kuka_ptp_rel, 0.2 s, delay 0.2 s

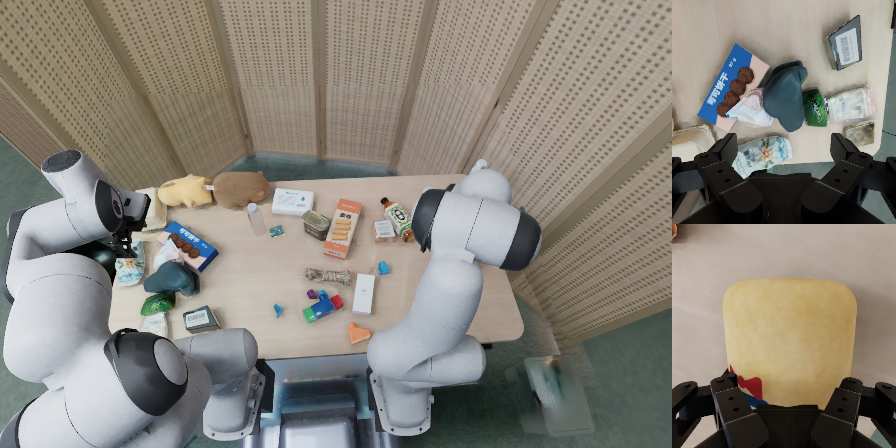R joints -4 18 -25 -139 13 154 -108, 417 -509 56, -2 -3 -100, 39 -92 2, 65. L joints 12 -32 21 -145 13 115 70, 318 476 317, 1 3 -100, -100 2 -1, 85. Camera -150 -40 1165, 51 -2 -86, -2 -100 1

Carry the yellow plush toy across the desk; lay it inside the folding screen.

R: PTP_REL {A1 -0.24, A2 -0.07, A3 0.23, A4 -0.03, A5 0.46, A6 0.06, A7 -0.37}
R: GRIP(25.2)
